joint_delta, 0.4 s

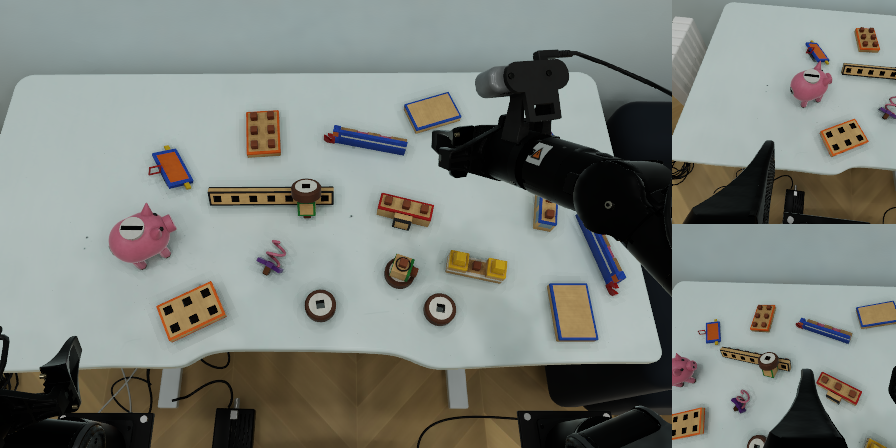R joints 19 72 -50 23 23 -9, 337 -146 335, 65 40 -65, 30 -92 -26, 53. L joints -6 0 -28 10 73 -13, 88 328 306, 77 7 -64, 11 -99 2, 100. Camera -3 6 854, 40 -1 -92, 0 -100 1

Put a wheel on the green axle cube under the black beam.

R567619444602387448499
